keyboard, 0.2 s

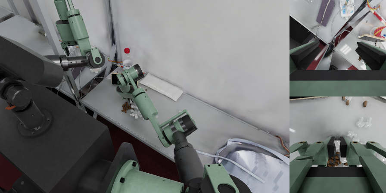R -78 933 734, 7 92 39, 98 0 -17, 11. L -364 713 867, 0 100 0, 99 0 13, 75. Camera 953, 0 78 63, 100 0 0

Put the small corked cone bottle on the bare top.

R> r9 s1 x3
